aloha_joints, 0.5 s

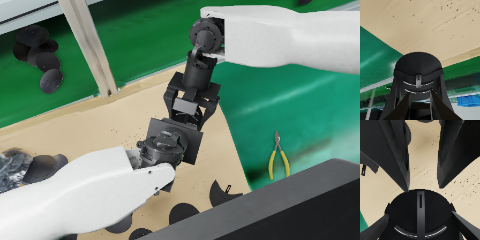R joints -62 -50 89 99 -14 9 74, 428 -101 125, -46 40 -79, 65 76 0, 66. L joints 53 37 -89 -125 -79 -33 64, 397 -73 169, 43 -35 -83, 63 77 1, 22. Camera 150 30 989, 31 -13 -94, -38 -92 0
[0.921, 0.644, -1.548, -2.177, -1.374, -0.575, 1.113, 0.25, -1.074, -0.864, 1.551, 1.720, -0.250, 0.149, 1.298, 0.73]

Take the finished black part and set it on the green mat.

[0.879, 0.713, -1.528, -2.185, -1.121, -0.527, 1.299, 0.26, -1.011, -1.006, 1.529, 1.697, -0.356, 0.180, 1.207, 0.27]
